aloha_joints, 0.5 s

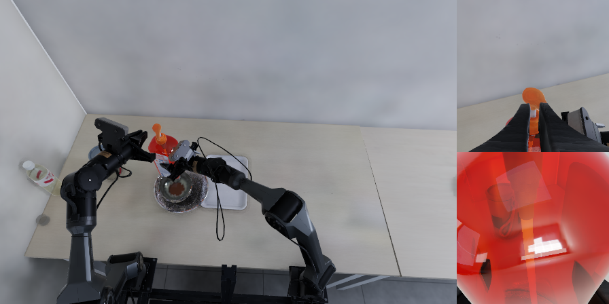R joints 59 121 -94 -80 -14 74, 358 214 226, 40 85 -36, 90 -43 0, 72. L joints 14 53 -68 -40 49 41, 295 243 443, 88 -31 -36, -34 -94 -1, 9. Camera -142 -16 1055, 54 2 -84, 5 -100 1
[0.237, 0.931, -1.195, -0.698, 0.854, 0.722, 0.09, 1.029, 2.104, -1.644, -1.402, -0.239, 1.300, 0.72]

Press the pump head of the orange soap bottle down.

[0.032, 1.099, -1.190, -0.581, 0.600, 0.636, 0.09, 1.029, 2.104, -1.644, -1.402, -0.239, 1.300, 0.32]
